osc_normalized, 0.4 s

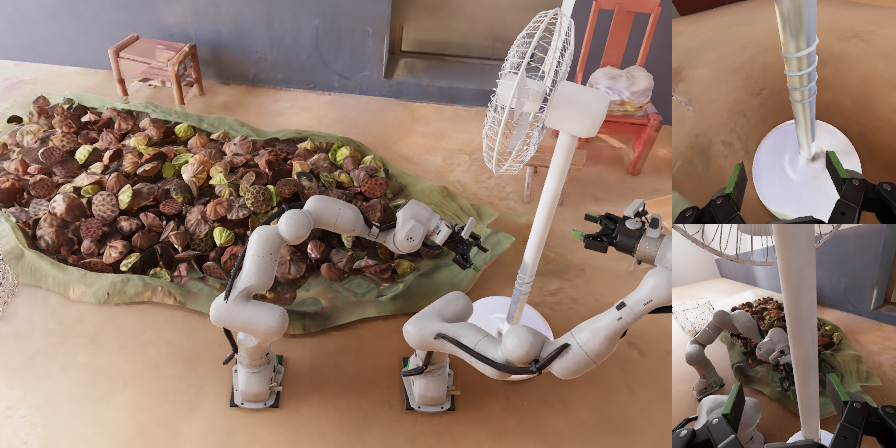R 57 -659 733, 60 78 -19, 78 -62 -6, 88. L 245 -486 347, -34 -83 -44, -91 40 -7, 88. Camera -1169 -3 1999, 69 2 -72, 2 -100 0

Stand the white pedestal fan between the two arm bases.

[0.107, -0.122, 0.077, 0.071, -0.099, 0.078, -1.00, -0.129, -0.082, 0.111, -0.190, 0.155, -0.106, -1.00]
